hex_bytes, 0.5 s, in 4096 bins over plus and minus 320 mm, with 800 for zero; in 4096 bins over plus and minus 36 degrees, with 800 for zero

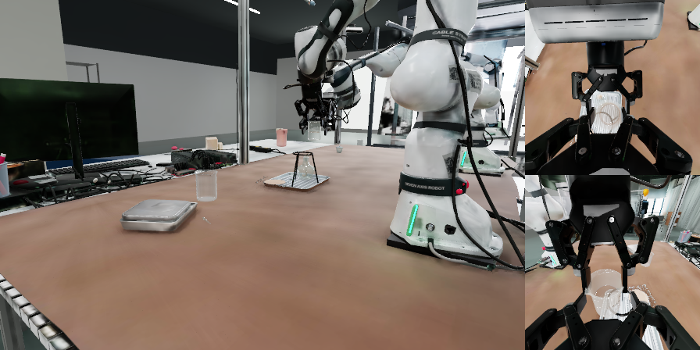R 204 105 1273, -38 46 -80, -91 0 42, 87. L 208 65 1277, 18 91 38, 90 0 -44, 54. Camera 310, 0 21 98, 100 0 0

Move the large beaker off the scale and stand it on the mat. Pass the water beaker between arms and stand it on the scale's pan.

76E8137017B577884F7516157896CD84180B75ED87
